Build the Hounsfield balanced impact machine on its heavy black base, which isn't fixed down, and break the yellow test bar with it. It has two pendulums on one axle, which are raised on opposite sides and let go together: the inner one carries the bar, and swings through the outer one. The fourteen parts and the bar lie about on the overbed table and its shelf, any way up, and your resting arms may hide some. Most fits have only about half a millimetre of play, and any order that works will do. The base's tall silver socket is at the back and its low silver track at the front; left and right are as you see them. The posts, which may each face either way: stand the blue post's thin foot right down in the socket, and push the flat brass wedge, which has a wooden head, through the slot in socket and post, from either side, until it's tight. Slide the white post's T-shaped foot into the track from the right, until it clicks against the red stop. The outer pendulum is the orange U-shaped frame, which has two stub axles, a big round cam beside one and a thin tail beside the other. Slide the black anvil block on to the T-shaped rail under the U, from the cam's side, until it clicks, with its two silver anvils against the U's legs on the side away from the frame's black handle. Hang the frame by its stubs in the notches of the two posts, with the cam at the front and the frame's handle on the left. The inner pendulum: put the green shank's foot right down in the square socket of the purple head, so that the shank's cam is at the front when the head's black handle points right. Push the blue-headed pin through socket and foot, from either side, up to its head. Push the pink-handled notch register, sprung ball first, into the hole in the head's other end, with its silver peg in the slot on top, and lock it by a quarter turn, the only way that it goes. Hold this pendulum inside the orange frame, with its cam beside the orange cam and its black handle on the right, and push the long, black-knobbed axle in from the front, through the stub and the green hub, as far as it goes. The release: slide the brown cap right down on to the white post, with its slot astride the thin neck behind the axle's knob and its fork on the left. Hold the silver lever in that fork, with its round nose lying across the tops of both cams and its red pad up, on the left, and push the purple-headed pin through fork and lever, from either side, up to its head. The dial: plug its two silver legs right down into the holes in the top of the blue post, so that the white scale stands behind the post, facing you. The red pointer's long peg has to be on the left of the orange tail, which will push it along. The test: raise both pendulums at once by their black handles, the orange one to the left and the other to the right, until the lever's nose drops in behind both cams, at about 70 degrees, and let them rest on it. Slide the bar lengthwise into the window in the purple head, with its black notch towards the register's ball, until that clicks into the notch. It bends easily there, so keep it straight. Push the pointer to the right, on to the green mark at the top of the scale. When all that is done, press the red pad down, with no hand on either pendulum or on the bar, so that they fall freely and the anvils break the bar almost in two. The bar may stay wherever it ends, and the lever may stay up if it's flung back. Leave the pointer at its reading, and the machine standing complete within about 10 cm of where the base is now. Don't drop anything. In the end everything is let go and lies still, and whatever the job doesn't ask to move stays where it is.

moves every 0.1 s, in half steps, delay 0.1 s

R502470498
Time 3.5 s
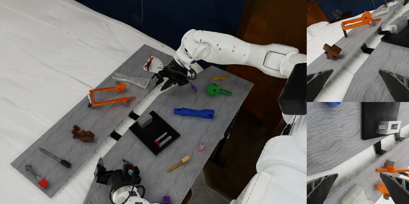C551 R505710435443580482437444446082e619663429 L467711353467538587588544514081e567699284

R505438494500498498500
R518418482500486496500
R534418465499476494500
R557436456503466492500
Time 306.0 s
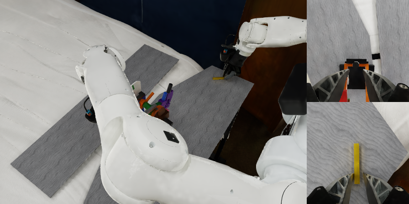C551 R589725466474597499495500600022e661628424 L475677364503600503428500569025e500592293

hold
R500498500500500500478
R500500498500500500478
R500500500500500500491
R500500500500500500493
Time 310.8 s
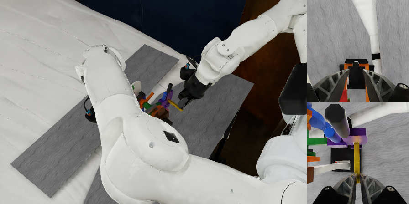C551 R528693396459591495566534567008e620620439 L475677364503600503428500569025e500592293

R498500504e500512502
hold
hold
hold
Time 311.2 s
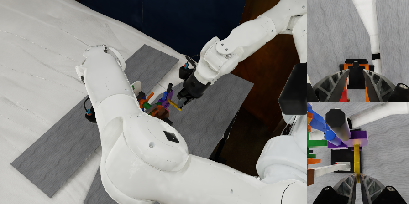C551 R528693396459591495566534567008e620621439 L475677364503600503428500569025e500592293

hold
R495498506
R489498509
R487500513
R487500513
R487500513
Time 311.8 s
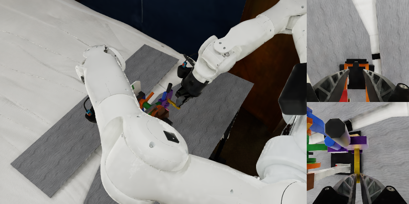C551 R526693398459591495566534567008e620621439 L475677364503600503428500569025e500592293

R487500513
R491500509
R491500507500498498493
R491498507e494512501
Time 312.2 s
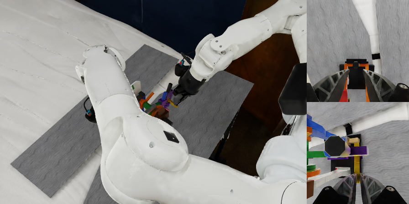C551 R524693400459591495566534567008e619621439 L475677364503600503428500569025e500592293

R491498507e496514502
R491500507
R489500509
R489500509
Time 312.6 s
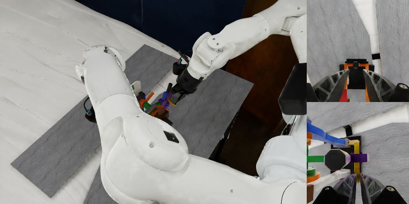C551 R522693402459591494566533567008e618623439 L475677364503600503428500569025e500592293

R494500503
hold
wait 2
R496500502
R496500504
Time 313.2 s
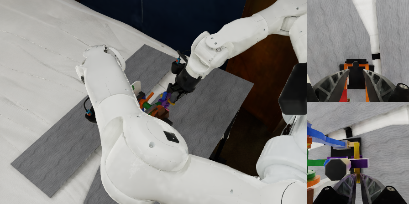C551 R521693402459591495566533567008e617623439 L475677364503600503428500569025e500592293

R496500502
R498500500
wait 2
R500498500500500500514
R500498500500500500512
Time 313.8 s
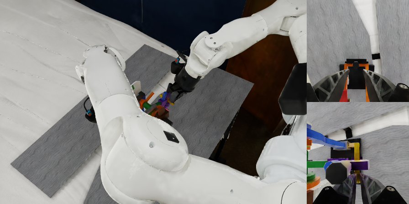C551 R521693403459591495566533567009e617623439 L475677364503600503428500569025e500592293

R500500500500500500509
hold
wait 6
R508482501 L497504512510518503500
R516464502 L491508525521534508500
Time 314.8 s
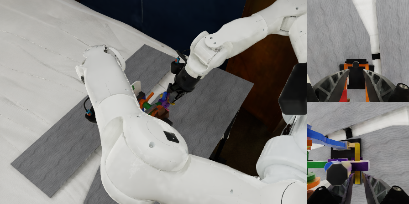C551 R521693403460591495566533567019e618622439 L475677365503600504430499571025e500592292

R524452519502500504500 L495510534529542509500
R531450531501502506500 L498512538531546507500
R541458552501504508500 L504510539534546503496
R548462565503504512500 L510506539534546501500
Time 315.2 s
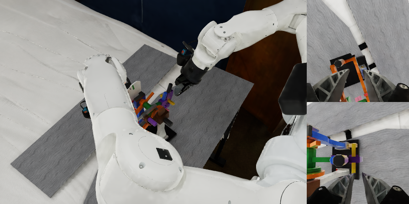C551 R528684407457590495564535568019e628621438 L474679374502596528460475588024e497596286

R544472565503506512500 L516504536534546500495
R536480556501504510500 L521502534534546498500
R521490532 L525500531535546494500
R507496513 L527496529535544492500
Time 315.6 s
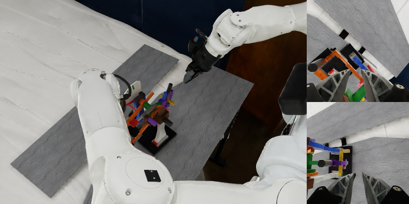C551 R534680417452587496563538568019e641622435 L478679381515587546488455588020e495601281

L522498520527536491500
L517498512521528492500
L507500507511512495500
hold
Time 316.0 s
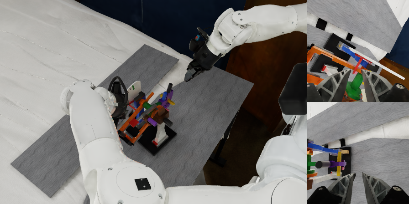C551 R535680417451587496563538567019e642623435 L483678385533576556506439579019e493607281

hold
hold
L505514513
L514530524
L521532526
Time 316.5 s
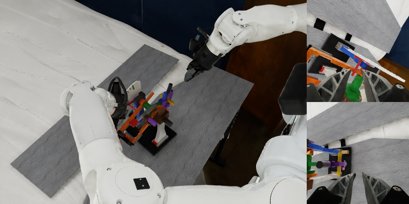C551 R535680418451587497563538567019e642623434 L483681387532576557505439579019e493608282

L520522522
L514498516
L511482511
L509472511
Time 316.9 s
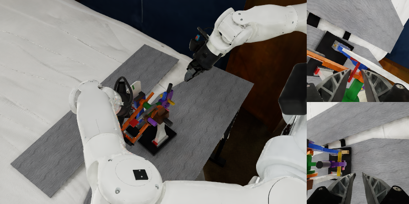C551 R535680418451587497563538567019e642623434 L486682390532576556505439579019e492608285

L513472513
L514476516
L516478516
L516482516
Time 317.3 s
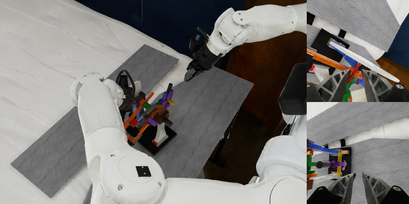C551 R535680418451587497563538567019e642623434 L488677393532576556505439579019e493606286

L514486516
L515490514
L509494507
L509496507
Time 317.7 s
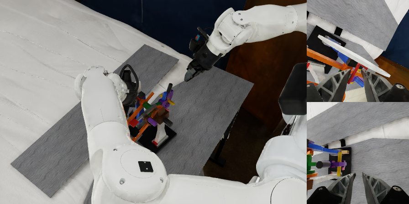C551 R535680418451587497563538567019e642623434 L490675395532576556505439579019e493605288

L509496509
L513496511
L511494511
L509496507
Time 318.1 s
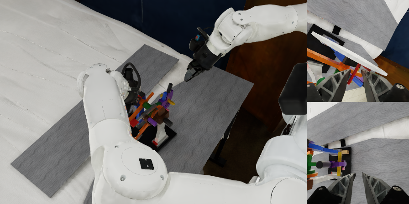C551 R535680418451587497563538567019e642623434 L492675397532576556505439579019e494605289

L506498503
hold
hold
hold
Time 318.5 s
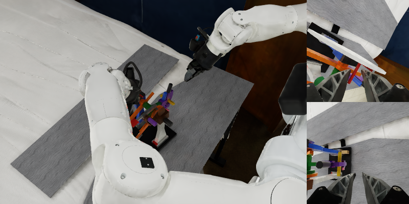C551 R535680418451587497563538567019e642623434 L493675397532576556505439579019e494604289

hold
L496496496
L491494489
L487484474498500500500
L484478464494500501500
L482480442483498508489
L486486424471496513489
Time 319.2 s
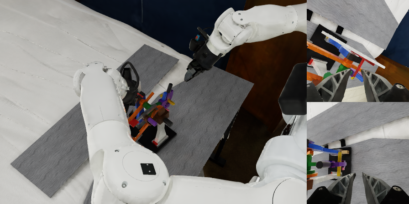C551 R535680418451587497563538567019e642623434 L490671389530580551507445583014e495601285

L489486410462494516485
L492488401456492518491
L493486415462492516500
L495486433471494513500
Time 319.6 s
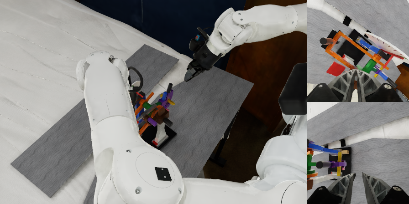C551 R535680418451587497563538567019e642623434 L488669371518595527507471596000e498594281

L500494464485498507500e505492492
L501500490e499504494
hold
hold
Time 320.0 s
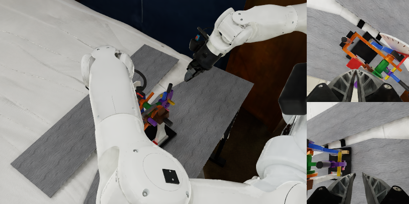C551 R535680418451587497563538567019e642623434 L488668367515597521507477597000e499592280

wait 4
L498514500
L498526500
L500532498
L500520496
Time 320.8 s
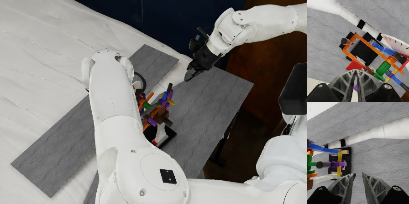C551 R535680418451587497563538567019e642623434 L487672367515597522507477597000e499593280

L500516496
L500516500
L500518498
L500514498
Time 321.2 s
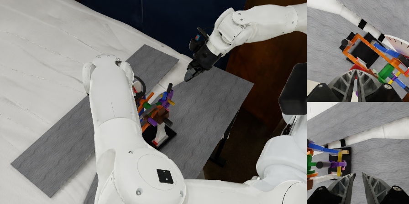C551 R535680418451587497563538567019e642623434 L487674367515597522506477597000e498594280

L502514498
L502518498
L504520496
L505516494
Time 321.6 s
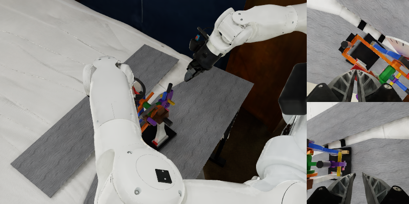C551 R535680418451587497563538567019e642623434 L487676367515596522506477597000e498595280

L504508496
hold
hold
L500476500
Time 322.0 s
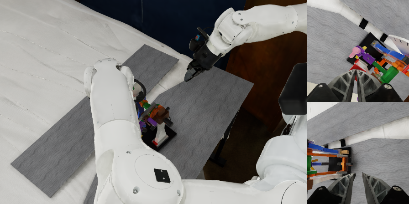C551 R535680418451587497563538567019e642623434 L487677366515597521506478597000e498595280

L500452500
L498428502502500500514
L498420502502500500510
L494414499502500500524
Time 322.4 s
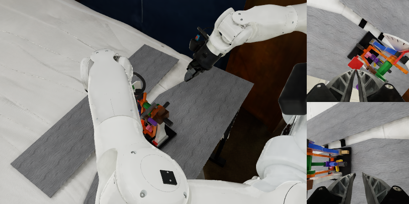C551 R535680418451587497563538567019e642623434 L487668366516597521506478597006e499592280

L492416497502502502517
L494432499502502502523
L496446500502500500514
L500470500500500500508e516478506
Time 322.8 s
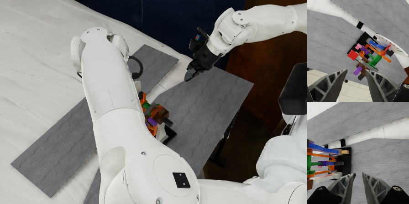C551 R535680418451587497563538567019e642623434 L486652364516596521506478597038e502588279

L500488502e514480505
hold
hold
hold
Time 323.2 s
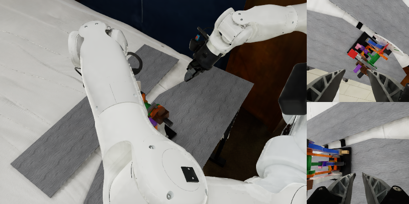C551 R535680418451587497563538567019e642623434 L486651364515597521506478597039e504586279

hold
hold
hold
hold
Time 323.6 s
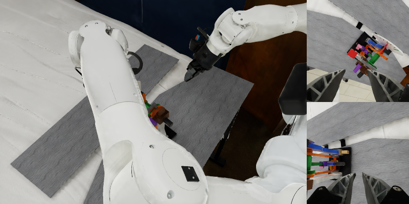C551 R535680418451587497563538567019e642623434 L486650365515597521506478597039e504586279

hold
hold
hold
hold
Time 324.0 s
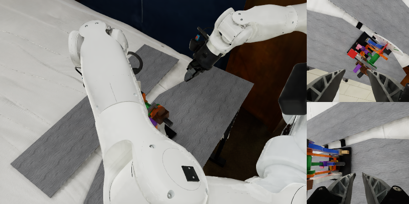C551 R535680418451587497563538567019e642623434 L486650365515597521506478597039e504586279

hold
hold
hold
hold
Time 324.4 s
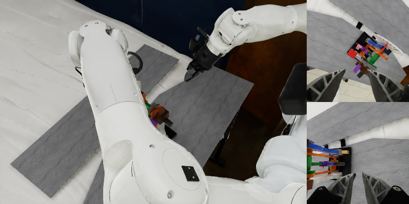C551 R535680418451587497563538567019e642623434 L486650365515597521506478597039e504586279

hold
hold
hold
hold
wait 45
done
